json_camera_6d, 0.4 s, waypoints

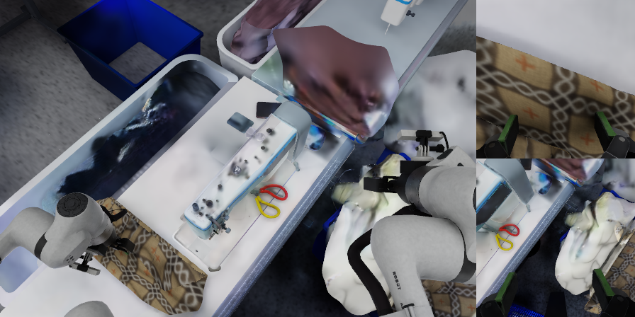R 347 53 833, -2 -2 100, 100 1 2, 86. L -389 283 1144, 0 51 86, -97 -21 13, 86. Camera 1161, 0 -49 -87
{"right": {"position": [0.347, 0.053, 0.833], "rotation": [0.007, -1.000, -0.017, 1.000, 0.007, 0.019], "gripper": 0.086}, "left": {"position": [-0.389, 0.283, 1.144], "rotation": [-0.243, 0.833, -0.498, -0.970, -0.207, 0.129], "gripper": 0.086}}

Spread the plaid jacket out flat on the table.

{"right": {"position": [0.347, 0.053, 0.833], "rotation": [0.007, -1.000, -0.017, 1.000, 0.007, 0.019], "gripper": 0.086}, "left": {"position": [-0.366, 0.287, 1.158], "rotation": [-0.230, 0.849, -0.476, -0.973, -0.199, 0.116], "gripper": 0.086}}
